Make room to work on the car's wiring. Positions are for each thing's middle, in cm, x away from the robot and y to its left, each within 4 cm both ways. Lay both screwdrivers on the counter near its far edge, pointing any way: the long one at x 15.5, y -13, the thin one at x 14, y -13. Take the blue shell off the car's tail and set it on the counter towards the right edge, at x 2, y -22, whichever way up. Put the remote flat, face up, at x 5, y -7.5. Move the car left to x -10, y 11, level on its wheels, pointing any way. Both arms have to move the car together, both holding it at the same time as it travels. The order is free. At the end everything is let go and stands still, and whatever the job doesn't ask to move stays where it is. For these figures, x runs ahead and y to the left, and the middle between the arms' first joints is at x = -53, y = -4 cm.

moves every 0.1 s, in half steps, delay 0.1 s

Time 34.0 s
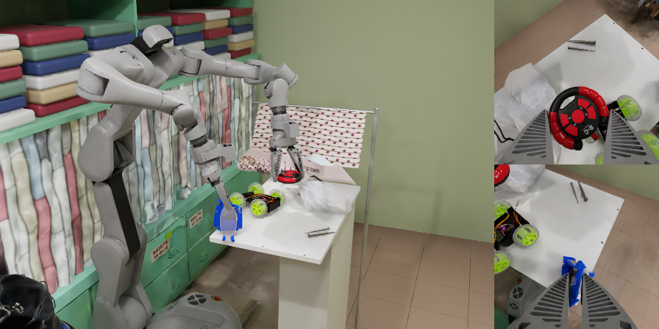C519 R488682642536593503509500400020e394574595 L543677693513595472411500455106e512580790

L506490451500508500500e511468452
R500500500500500500495 L506490449500510500500e508460451
R500500500500500500495 L528478433499510496500
R500500500500500500495 L520482423499510498500
R500500500500500500506 L504492452500508500500
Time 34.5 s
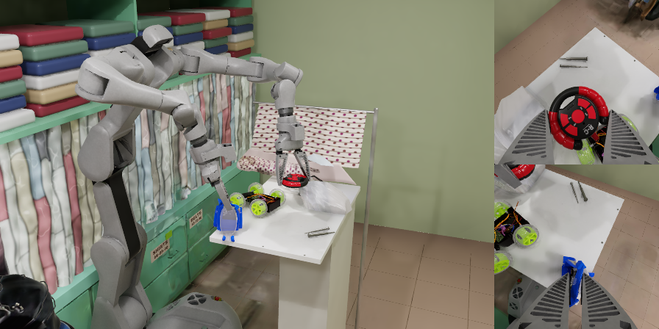C519 R488682642536593503509500400020e394574595 L547675678511595471407500463106e514575775

L504510456500508500500e498470452
L512528449502510499500e495466436
L522518431497512497500
L512534449497512499500
L504558475500512500500e493502462
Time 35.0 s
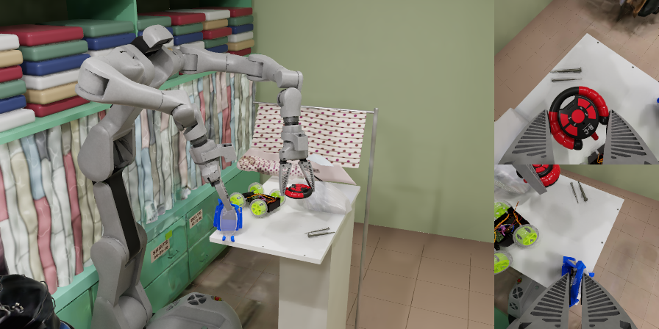C519 R488682642536593503509500400020e394574595 L549683667508595471404500472106e514572762

L502564487500510500500e494508470
L506532487497506499500
L505530490497506499500
L503540497500506500500
L499540498500506500500
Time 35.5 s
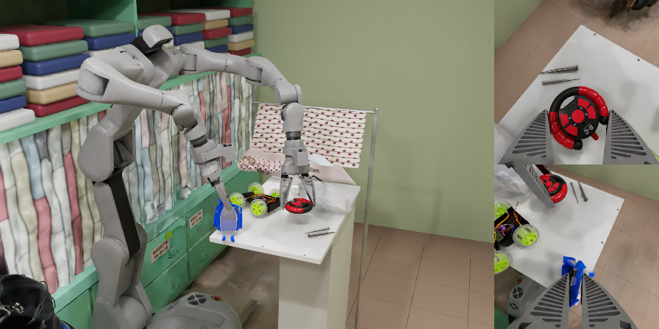C519 R488682642536593503509500400020e394574595 L549695665506595470402500479106e513574756

L501532496
L501524497500504500500
L502518499
L501514497
L502514499
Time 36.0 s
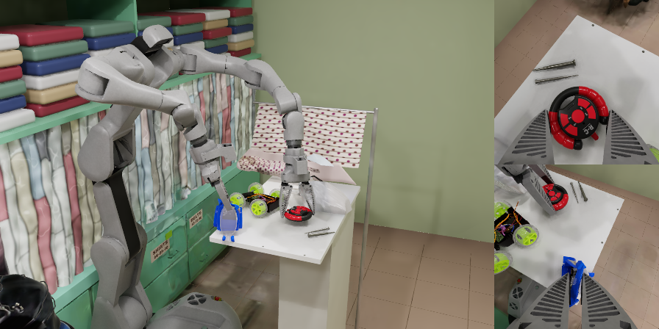C519 R488682642536593503509500400020e394574595 L549701665505595470402499482106e512577754

L502512499
L502510499
L502506499
L502508499
L504510499
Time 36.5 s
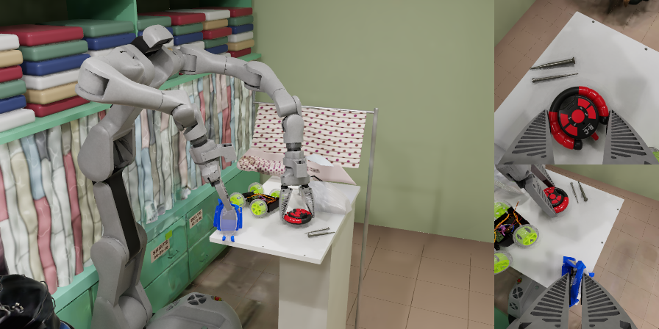C519 R488682642536593503509500400020e394574595 L549704665505595470402500481106e512579753

L502508499
L502504499500500500514
L502500499500500500514
L504500501500500500509
hold
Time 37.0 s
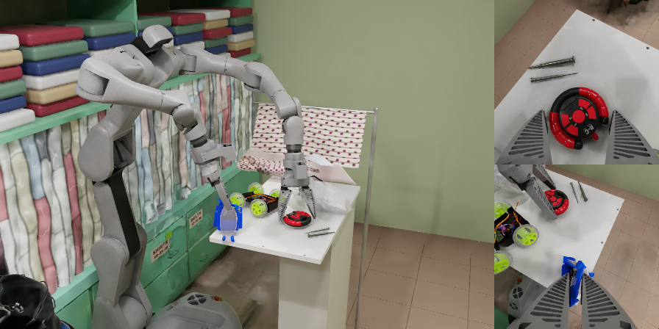C519 R488682642536593503509500400020e394574595 L548705665505595469402499482118e512579753

hold
hold
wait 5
R506482500 L497468510
R515466499 L496436520500498500500
R542470492 L497424529502490499495
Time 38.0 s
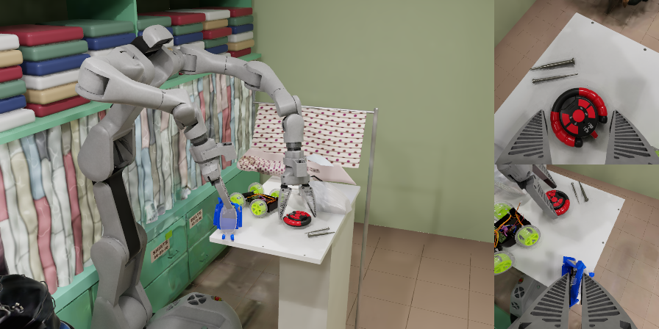C519 R489679643536593504509501400020e397571595 L548699666505595469402499482119e512577756

R561482487 L497428533502484499495
R560496490 L493434534503482501491
R536502494 L495460529503488501493
R540506492 L485468535504488501491
R557504493 L472460546503484501491e503470545
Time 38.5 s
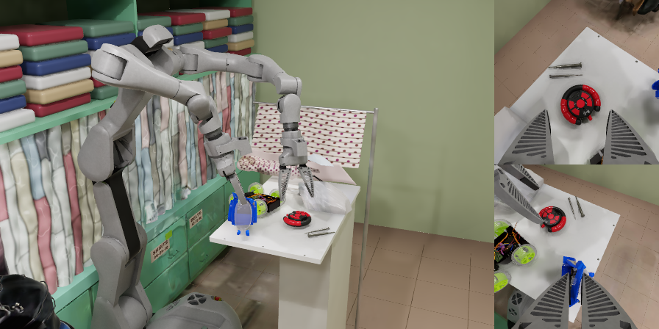C519 R503675641537593504509500400020e409563595 L547684671510595471405500468103e514571767

R566506490 L469458555503482501492e500460555
R539508495e540500505 L496460531499488498500
R539508495e538506506 L487480534499488498491
R551510493 L460494550503484501491
R562508491 L455496560503482501493e494486561
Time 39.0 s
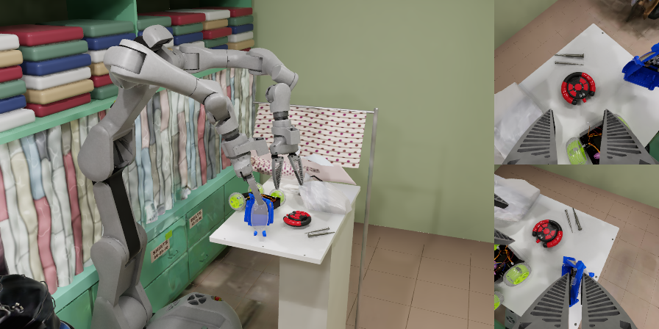C519 R518675639537593503509500400020e421561597 L539678683512596474410500456086e514567778

R539508495 L473494537500488500500
R528510496 L474492535499488498491
R535510496 L460498548500484500491
R542512494 L452502557501482502493
R527510497e523514507 L469500538501488502500e488474534
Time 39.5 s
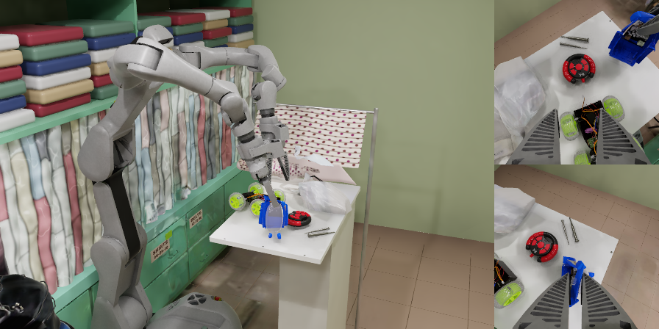C519 R529677637537593503509500400020e431561600 L530678695516596477417500444072e512565790

R511512500e511516502 L467502539501488502491e487470530
R503520497 L464490542497484499491
R507518495 L455496554500480500495
R506510498 L467500539501486502500
R504506499 L464502538501488502500e486480526
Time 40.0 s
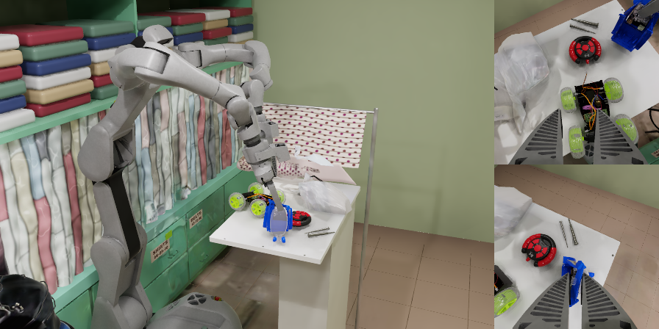C519 R531680637536593503509500400020e435563601 L522679705518596479425500434061e509562799

R504506499 L456504549501484502500e483478531
R504506499 L465492540497484499500
R504504499 L470496536500488500500
L482498521500494500500e491472505
R502500499500500500540 L491500512499494498500
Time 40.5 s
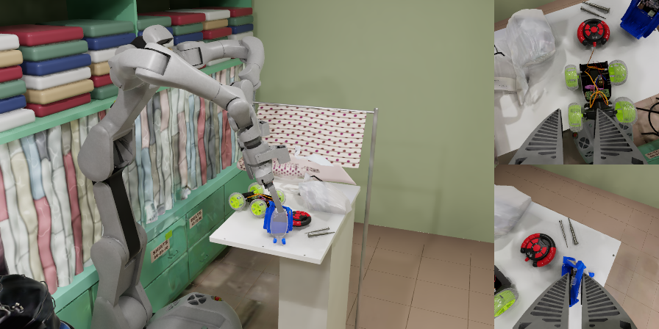C519 R531681637536593503509500400020e435564601 L512681716519597483433500426061e506560805

R502500499500500500540 L492502507499492498500
R502500499500500500528 L486510513500494500500
R502500499500500500509 L488512513501494502500e499484496
L488510513e500474489
L496498501499498498500
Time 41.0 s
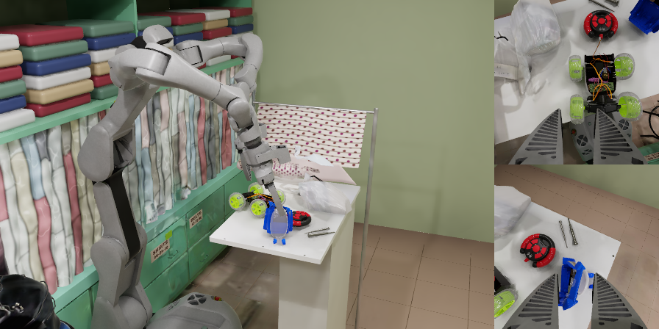C519 R532681637536593503509500400062e435564601 L510684719520597484437500422061e505557805

L494500502
L492504507500498500500
L493506509500496500500e499472485
L493506509e500464477
L504490494
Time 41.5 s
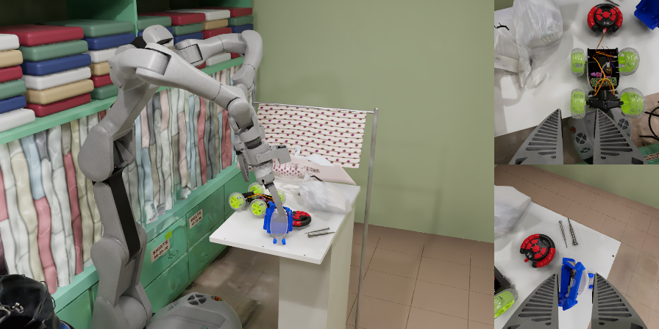C519 R532681637536593503509500400062e435564601 L509686721520597484439500421061e505554803

L501494496
L497498497e500490494
L496498499e500492494
L497498499
L496500499
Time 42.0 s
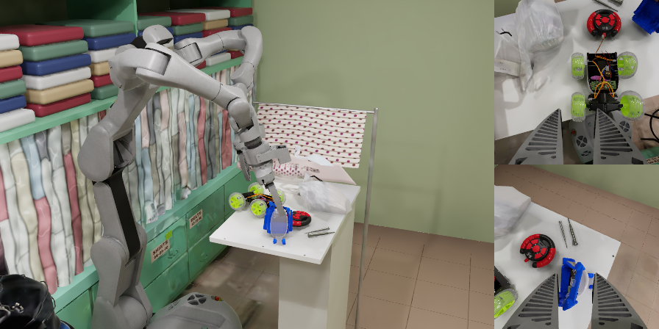C519 R532681637536593503509500400062e434563601 L509685720521596484439500421061e505551801

L496502501
hold
R487472500500496500500
R477444500500494500500
R469422502499480503508
R462416511498468507508
R462444532498468505511
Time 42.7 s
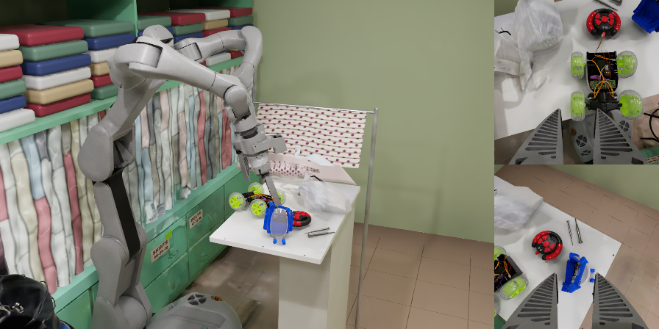C519 R525669639532594508523501403069e431559600 L509685720521596484439500421061e505551801

R467476552497470503508e503496501
R471496550499476504500e509506501
R472520548498478507507
R477530555496474508507
R479530554498474505500
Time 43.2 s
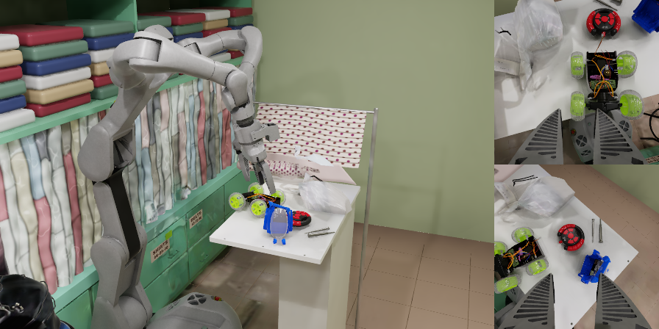C519 R519668652526595514545500411081e434556602 L509685720521597484439500421061e505551801

R479532554498474505507
R479534560498474505507
R481530555498476505500
R481532555498476505500e538520518
R484532552498476505500e538524518
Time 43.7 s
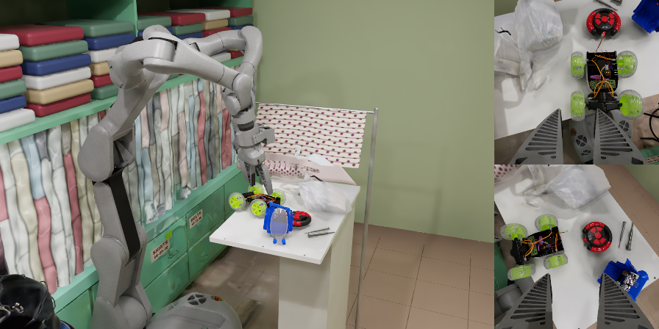C519 R515674666520597517564500423088e442557606 L509685721521597484439500421061e505551801

R477536544496478506500
R485524529497486503500
R488522521499488503500
R493524517499488503500
R495522517499490503500
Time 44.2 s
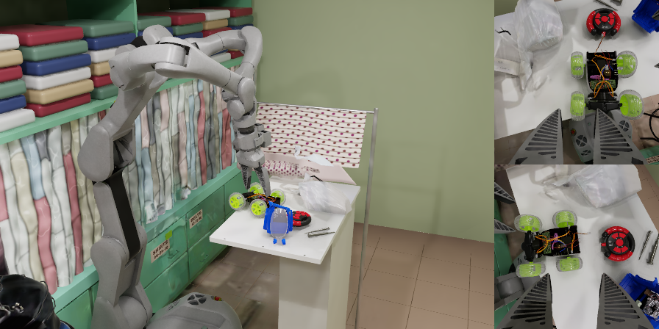C519 R511681673514598517574501433088e448561610 L509685721521597484439500421061e505551801

R498516513498492501500
R497514510500492500500
R499512509500494500500
R498510507500496500500
R498510507498494501500
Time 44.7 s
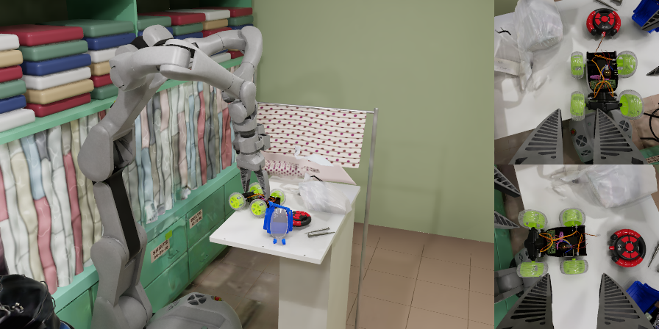C519 R511685676513598517578501437088e451562612 L509685721521597484439500421061e505551801

R498512507
R498510505500496500500
R500504500
hold
hold
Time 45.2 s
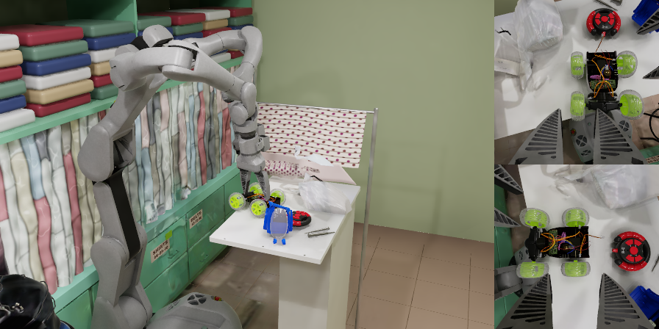C519 R511686677512598517580501440088e452564613 L509685721521597484439500421061e506551801

hold
R501524504 L501518497500498500500
R503546508 L504538494
R499534504 L506530498
R499530504 L506520500e507480466
R505534502 L509516497e504472458
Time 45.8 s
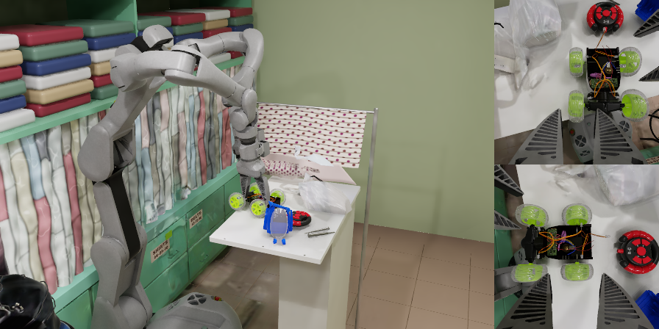C519 R511692678512598517580501440088e454567613 L507691721519597484440499420061e507552797

R503536503 L518506492
R503528503 L511508496
R503516501 L508506499e502484476
R502514499 L506506498e500478470
R502516499 L513502493
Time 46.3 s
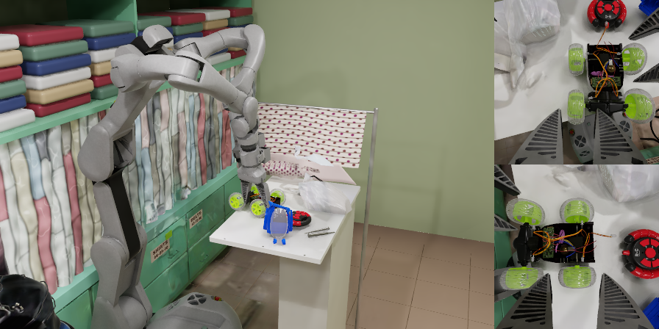C519 R512698679512598517580501440088e456571615 L509693719520597484439499421061e508549791

R503516501 L510504499
R503512501 L506506500
R502510499e503518501 L504506499e500484475
R504510499e503518501 L506504498e498478469
R501512497 L511496496
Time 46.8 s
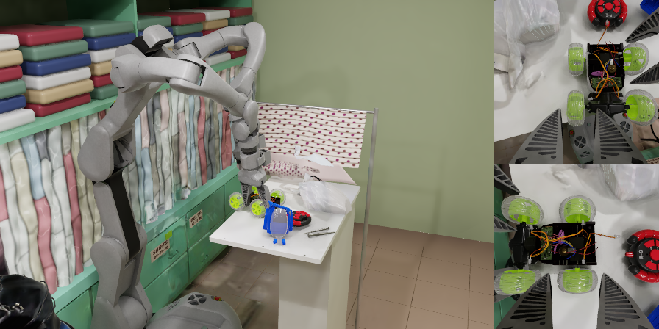C519 R512701680512598517580501440088e456573615 L509694719520597484439499421061e508547787

R501510497 L508496499
R502506499498500501495 L504500501500498500495
R504502499498500501495 L504500501500498500495e499492490
R502500499500500500492 L504500501500500500490e499492490
R500498500500500500495 L504498499500500500490
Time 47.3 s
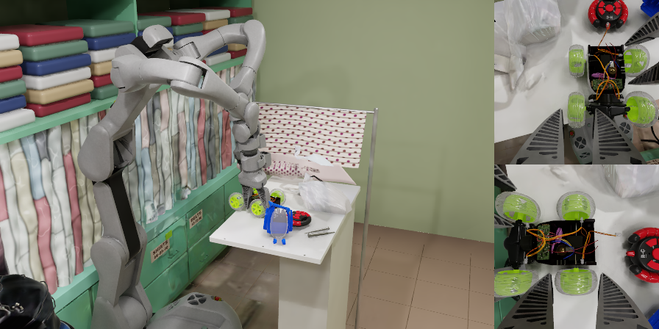C519 R512703679512598517580501440081e457575616 L510694719520597484440500420051e508545785

L500500500500500500490
L498500501500500500493
hold
hold
hold
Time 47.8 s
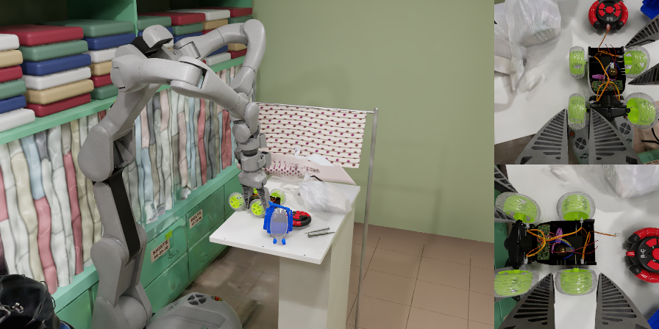C519 R512702679512598517580501440079e457575616 L510694719521597484440500420039e508544784

hold
R500500500500500500495 L500500500500500500495
R500500500500500500495 L500500500500500500495
R500500500500500500494 L500500500500500500492
R500500500500500500495 L499500498500500500493
R500500500500500500495 L499500498500500500494
R500500500500500500505 L499500498500500500495
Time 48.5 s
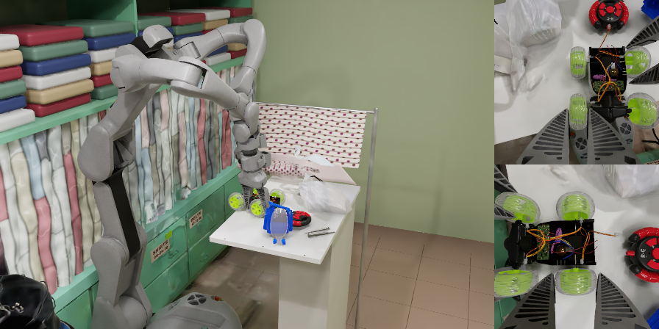C519 R512702679512598517580501440076e457574616 L510694719521597484440500420033e507543785

L499500498500500500505
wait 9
R504484505 L501484504
R507470508 L503468508500498500500
R524470532500494500500 L514472529500494500500
R540480554502488499500 L522484550500490500500
R537490546499490498500 L520490540500492500500
